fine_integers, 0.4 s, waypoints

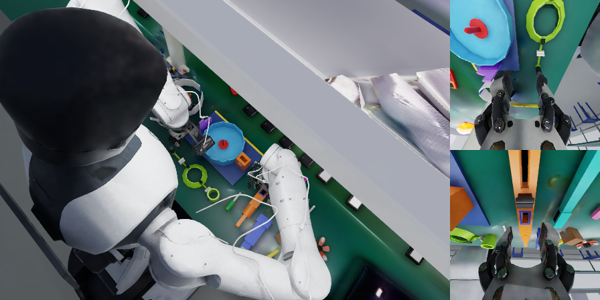R 319 -245 55, -14 -2 -99, 12 -99 1, 56. L 241 76 125, 1 -7 -100, -100 1 -1, 48. Camera 54 -318 1131, 24 25 -94, 71 -70 0
31940,-24538,5451,31125,1800,-2242,5648,24077,7571,12512,21779,-22046,844,4800

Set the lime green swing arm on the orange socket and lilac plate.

31929,-24541,5446,31115,1808,-2232,5573,19483,5871,5398,22290,-22981,-1141,4752
